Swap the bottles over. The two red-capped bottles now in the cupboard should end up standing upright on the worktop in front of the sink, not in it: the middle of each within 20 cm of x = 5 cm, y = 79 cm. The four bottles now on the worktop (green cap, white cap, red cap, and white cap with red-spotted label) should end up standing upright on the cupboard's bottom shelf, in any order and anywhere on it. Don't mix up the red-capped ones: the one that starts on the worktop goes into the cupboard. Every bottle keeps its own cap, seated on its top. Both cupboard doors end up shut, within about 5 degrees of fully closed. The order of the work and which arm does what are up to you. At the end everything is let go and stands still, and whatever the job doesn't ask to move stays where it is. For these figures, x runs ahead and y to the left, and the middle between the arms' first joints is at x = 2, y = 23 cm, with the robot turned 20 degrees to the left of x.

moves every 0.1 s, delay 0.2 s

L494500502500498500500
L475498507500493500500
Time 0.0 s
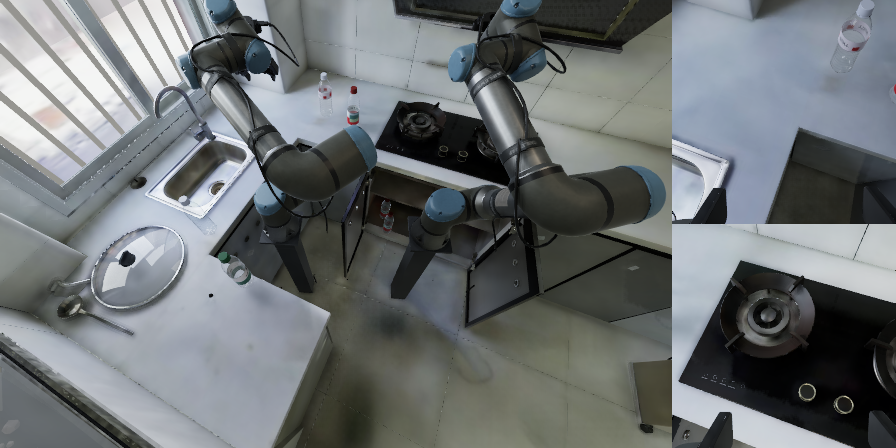C559 R606640478505587549600499491088 L426640490504587549600500491088

L446497513501486501500
L415495516501478501500
L388496512501471502500
L364497501502465502500
L346500484502462502500
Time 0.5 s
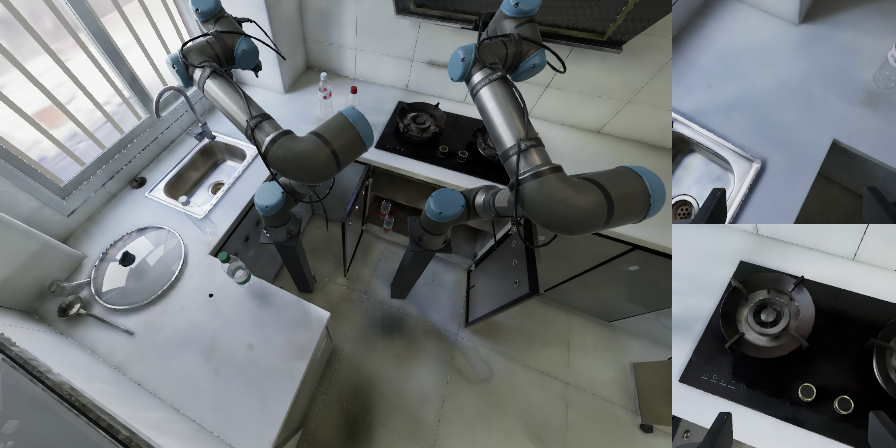C559 R606640478505587549600499491088 L404639495493586550599501512088

L398500484502475501500
L391502470502473502500
L372504448502467503500
L387505452502471502500
L394506437502472502500
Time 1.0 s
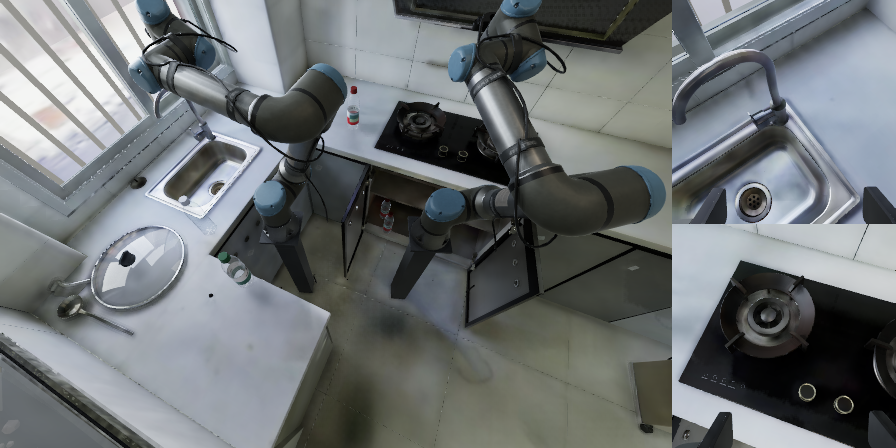C559 R606640478505587549600499491088 L348639488467584543582503558088

L385509413503467503500
L400509422502471502500
L415510414502473503500
L415512395502471504500
L427512406502475503500
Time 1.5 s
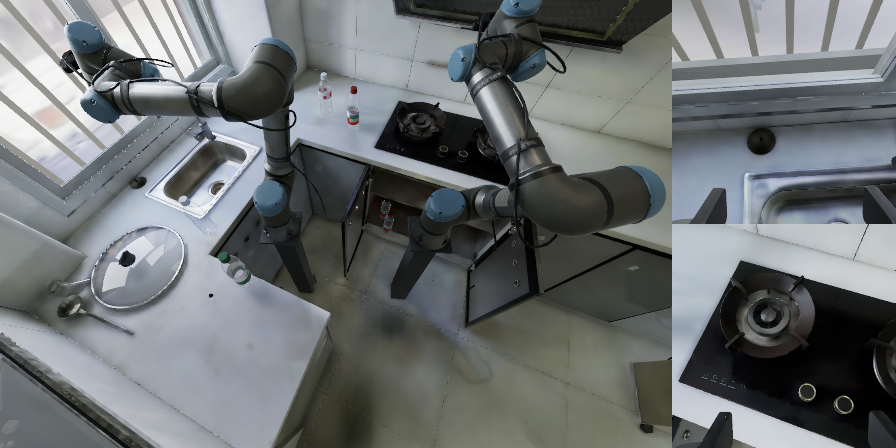C559 R606640478505587549600499491088 L297643455447582524545502589088

L444512410501478503500
L450512403501477503500
L444516379502472504500
L465513408502480503500
L481508442501488502500
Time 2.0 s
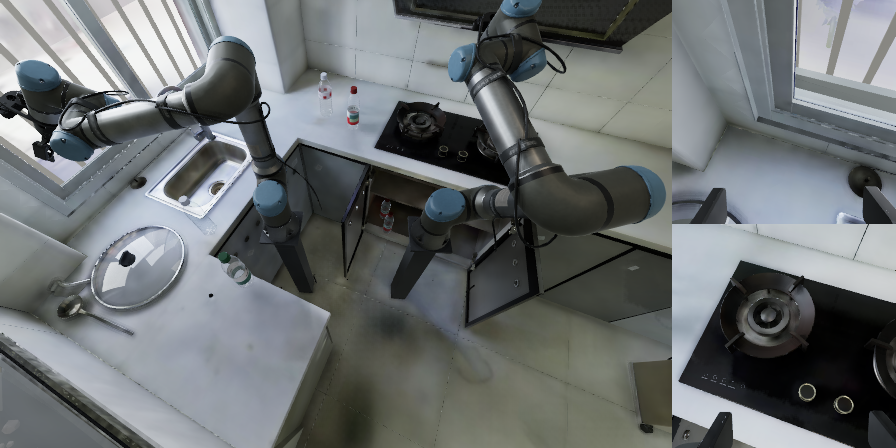C559 R606640478505587549600499491088 L266649409437578502505501600088

L492503474500494501500
L497500494
hold
hold
hold
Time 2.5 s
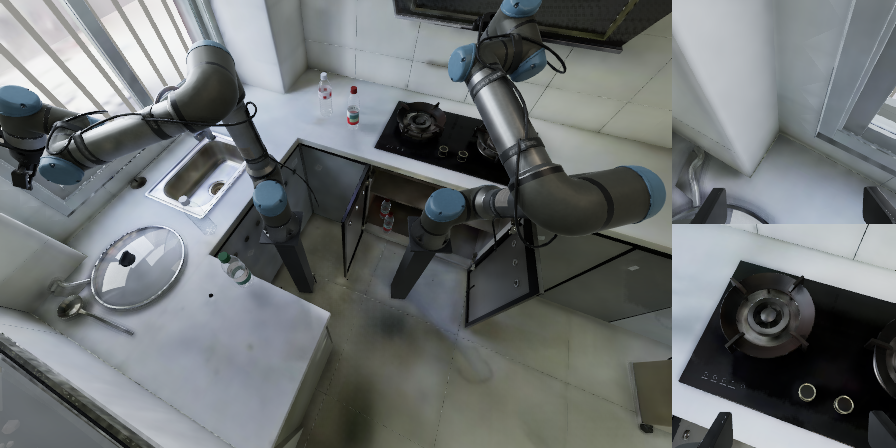C559 R606640478505587549600499491088 L259652389436576493490500599088

hold
R496503503
R485513513498500502500
R468529526496501505500
R449547536494502507500
R431562539493502508500
R417576536491503508500
R405588527489504508500
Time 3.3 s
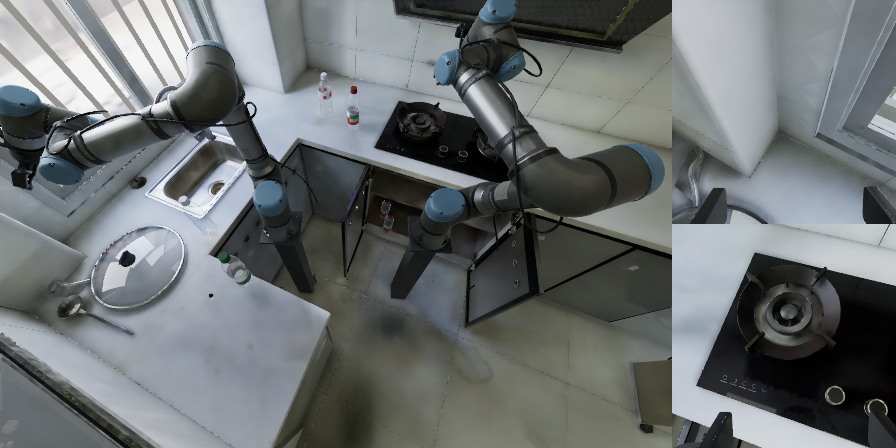C559 R593652488500590544599505489088 L258652389436576493490500599088

R398599514487505507500
R395606497486505506500
R399610479485505504500
R407610462486506502500
R419607448486506500500
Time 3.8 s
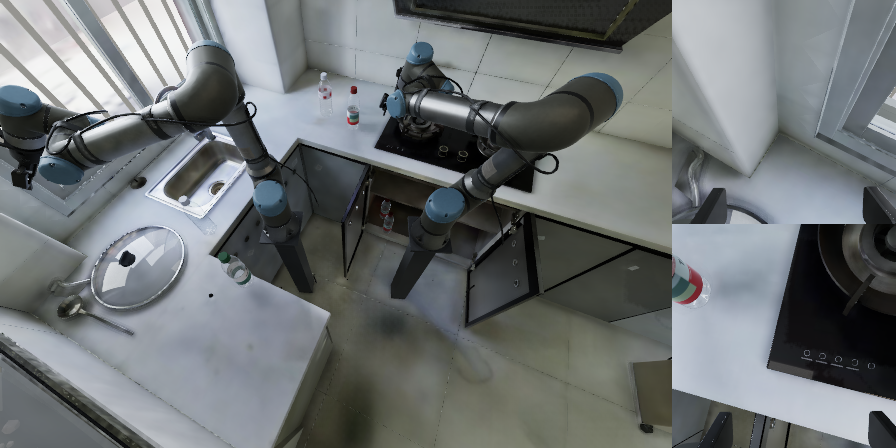C559 R548695495492596527597514480088 L258652389436576493490500599088

R434600438487507499500
R450591433488507497500
R465579434490506496500
R478566439492505495500
R488552448494504496500
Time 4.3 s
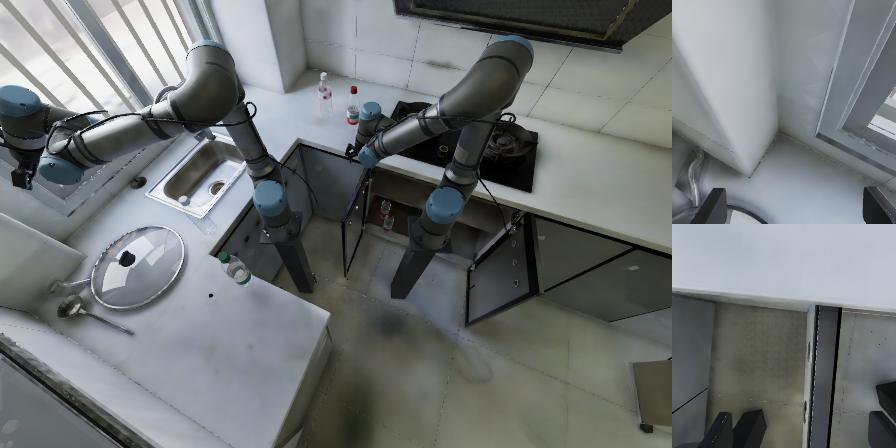C559 R516741470495600508594507468087 L258652389436576493490500599088

R494537460496504497500
R498522476497502498500
R499509490
R500503497
hold
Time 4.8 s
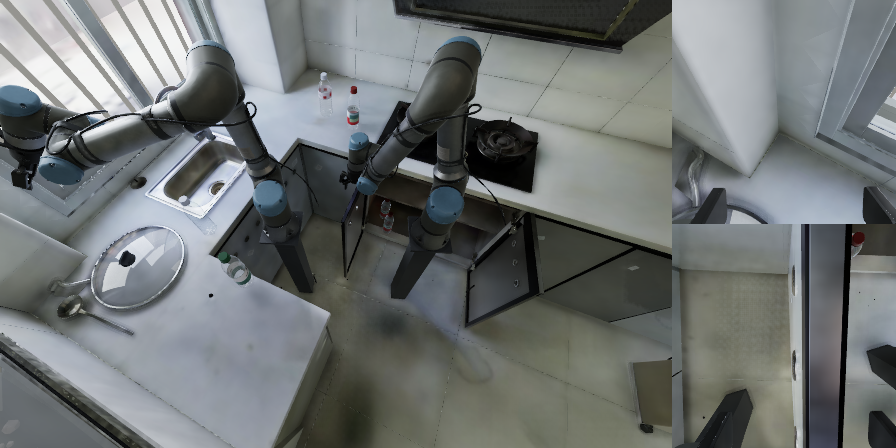C559 R511760451500600500593500462087 L258652389436576493490500599088

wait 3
R495500503500502500500
R490500506501504500500
R485500509501506500500
R486500508500506500500
R485500508500505500500
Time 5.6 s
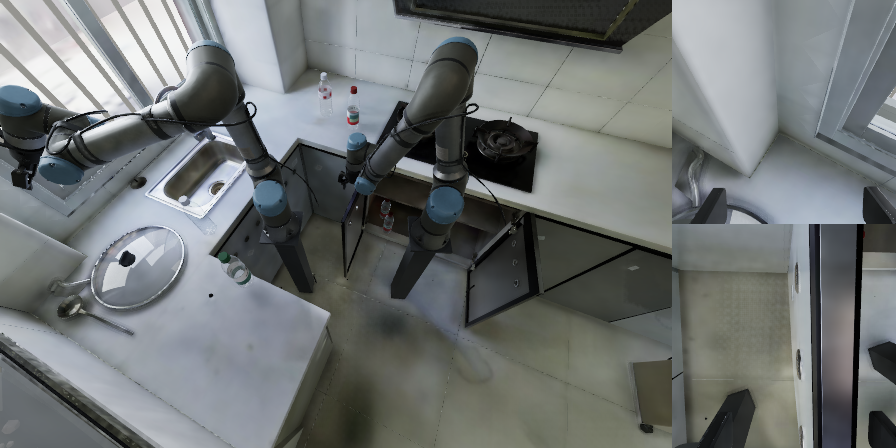C559 R509760452500600500591500459087 L258652389436576493490500599088

R486500509500505500500
R485500509500505500500
R490500506500504500500
R491500507500506500500
R491500510500508500500
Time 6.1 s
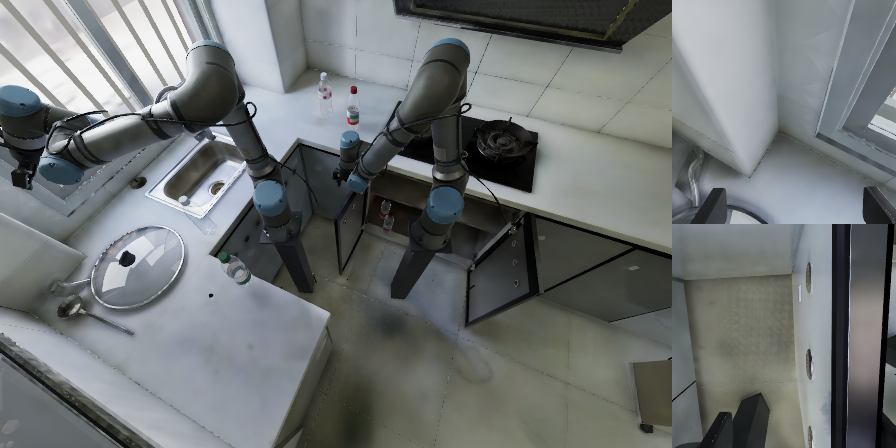C559 R502760456500600500588500452088 L258652389436576493490500599088

R488499512500509500500
R489499512500509500500
R489500512500510499500
R490500513500510500500
R494500509500506500500
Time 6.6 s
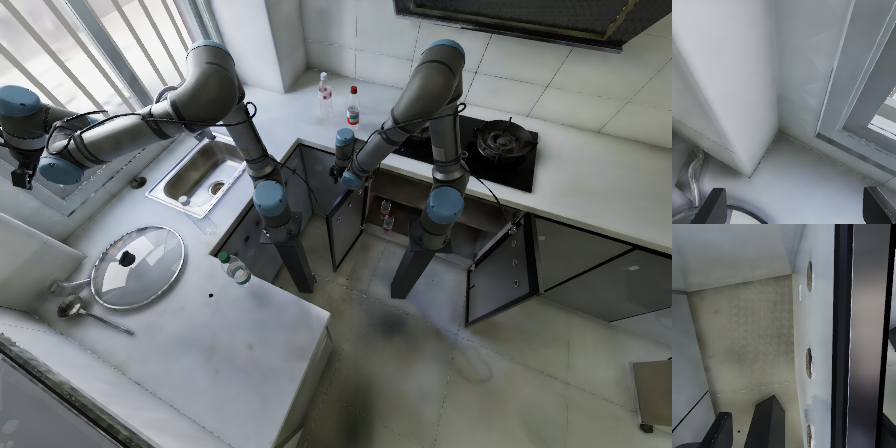C559 R497760460500600500581499442088 L258652389436576493490500599088

R499494504
R502488500
R502483499
R502483499
R502483499
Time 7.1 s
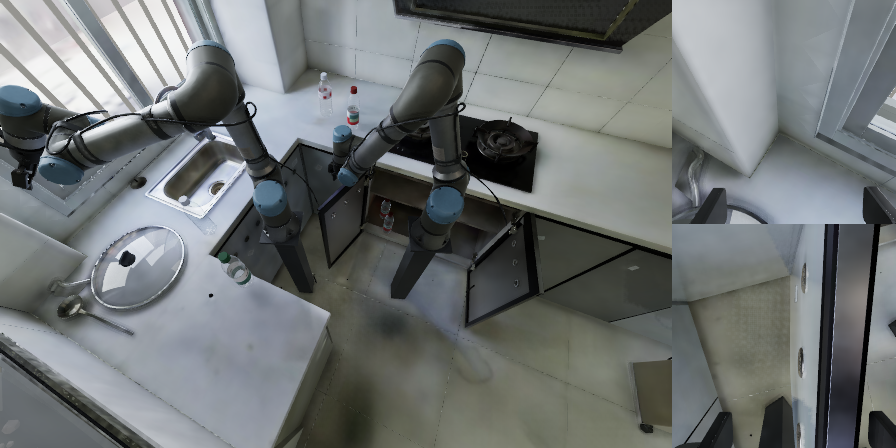C559 R496758462501600500577499436088 L258652389436576493490500599088

R502483499
R502483499
R501483499
R500488499
R499494500
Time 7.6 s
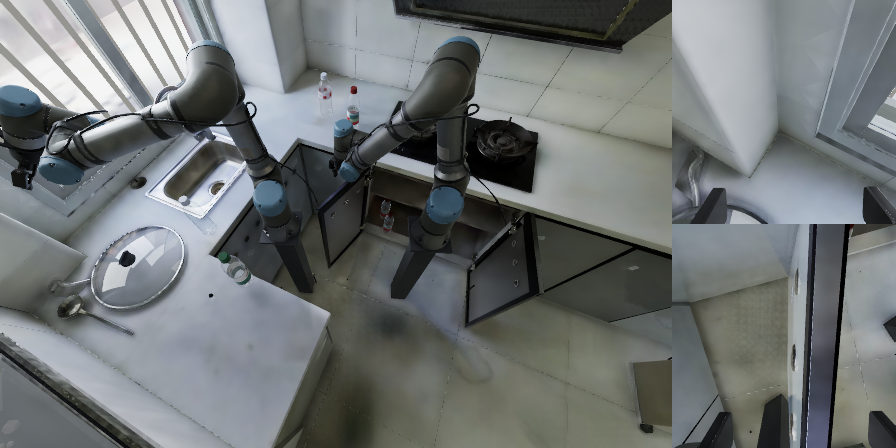C559 R497751461501600499577499436088 L258652389436576493490500599088

hold
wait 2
R495498497501497501500
R485495485502490503500
R472491468503479505500
R461487449503468507500
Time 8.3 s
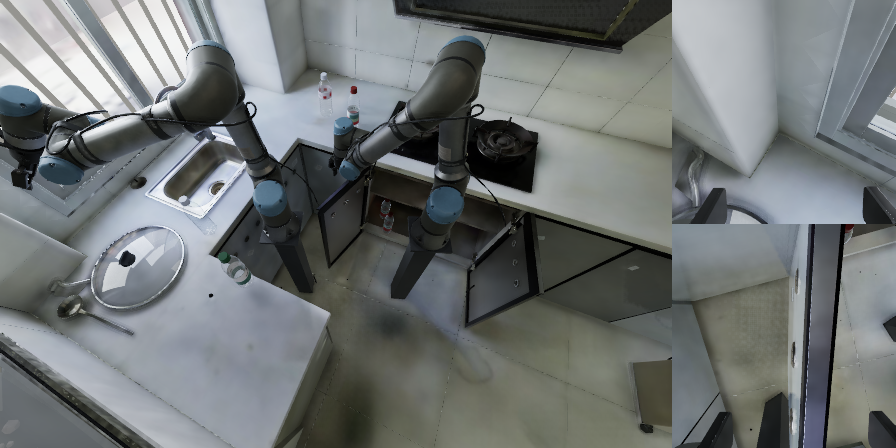C559 R496748460500600500579500438088 L258652389436576493490500599088

R454483432504459509500
R452480416505452512500
R455477404506448514500
R462476396506445515500
R472475392506445515500
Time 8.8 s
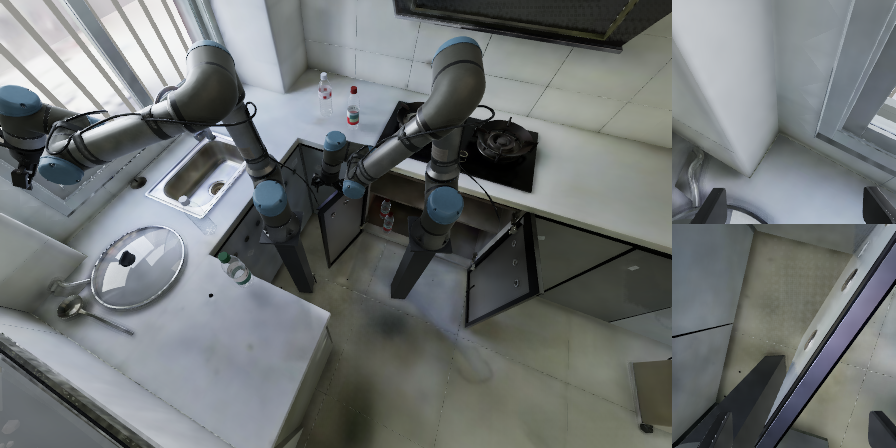C559 R477741432485599502598516492088 L258652389436576493490500599088

R483475393506446515500
R493475398506450515500
R501478409505455514500
R507481423504463513500
R509486443503472510500
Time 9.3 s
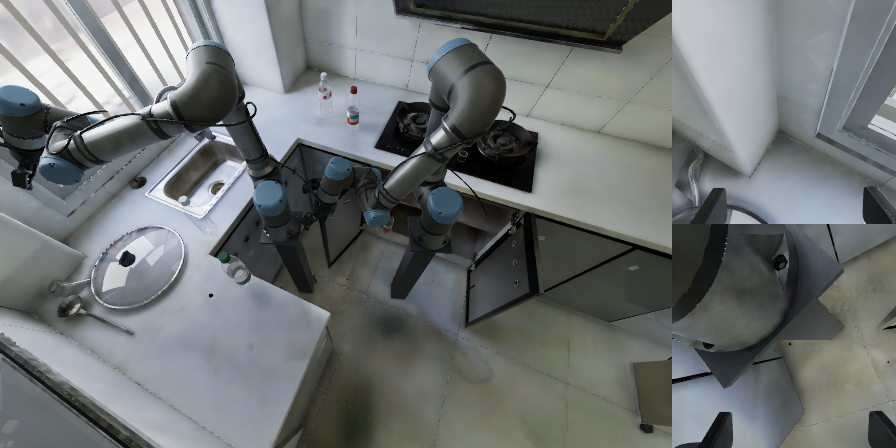C559 R467730384464593489564533569088 L258652389436576493490500599088

R507491465502483506500
R503496486501492502500
R501499497
hold
hold
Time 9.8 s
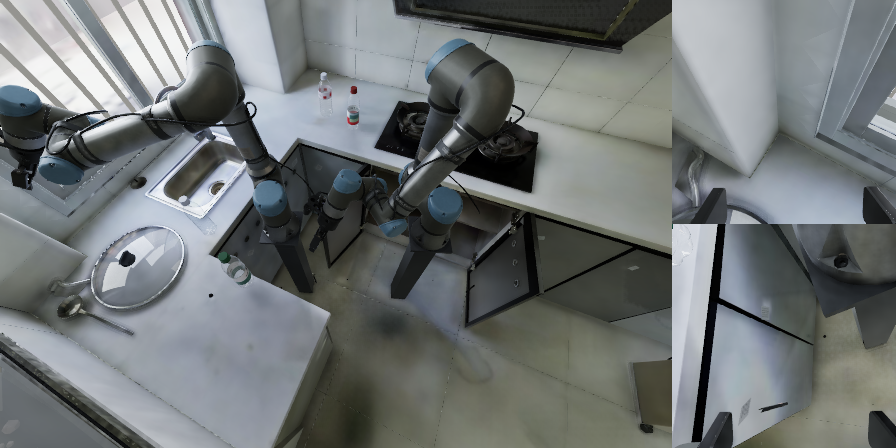C559 R469725364459589479533536587088 L258652389436576493490500599088

hold
R496498499500499502500
R484495493501495506500
R467490486502489512500
R451486479503484518500
R441483475505480523500
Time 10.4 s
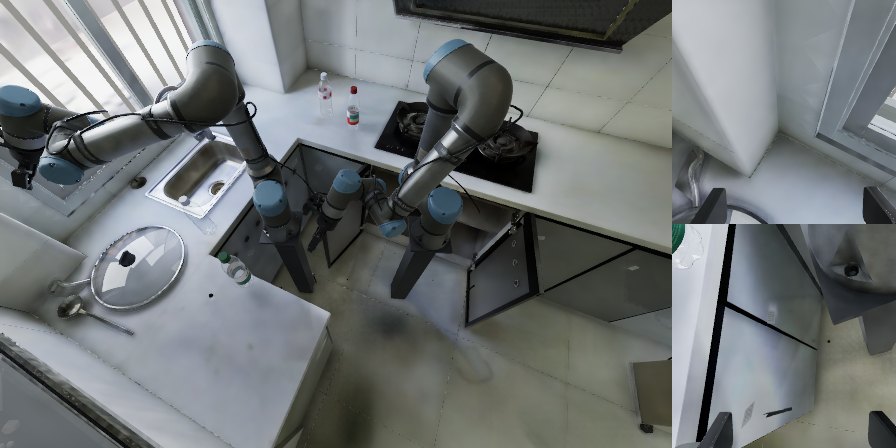C559 R466724363456587478528537589088 L258652389436576493490500599088

R436482474507479527500
R436482474510479529500
R440484476511480530500
R446486479512482529500
R455489482512484528500
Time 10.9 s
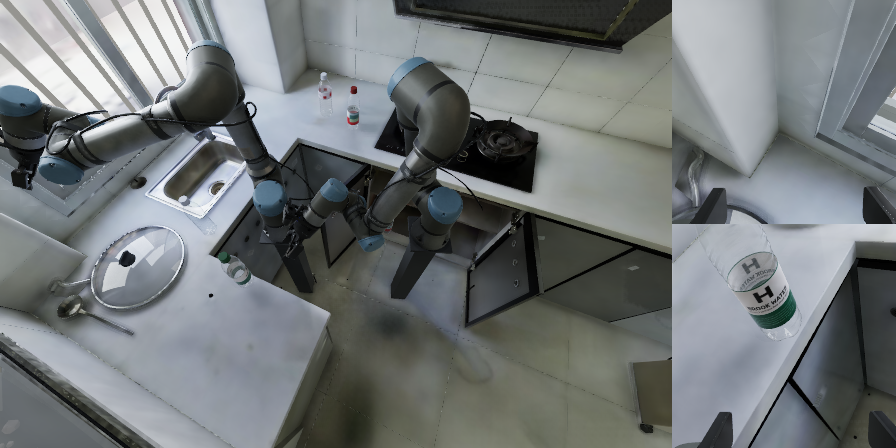C559 R438716351433567468484529594088 L258652389436576493490500599088

R465492487511488524500
R475496491509492519500
R485498495505495511500
R494500498502498505500
hold
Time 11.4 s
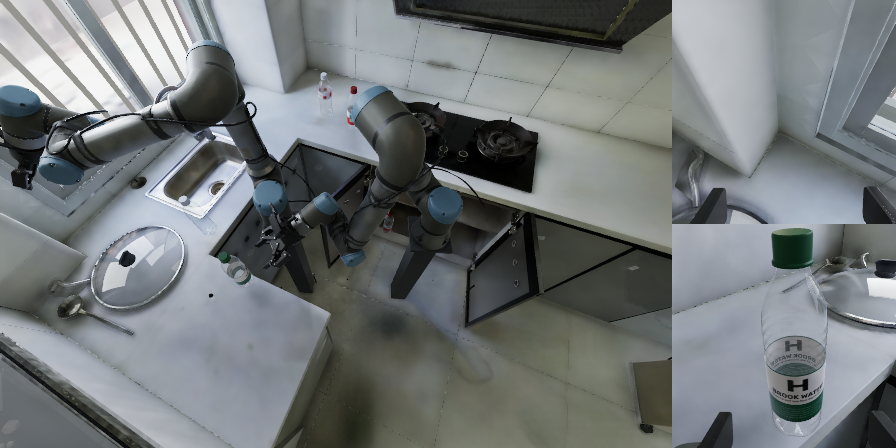C559 R421711344419544462458502591088 L258652389436576493490500599088

hold
hold
hold
hold
hold
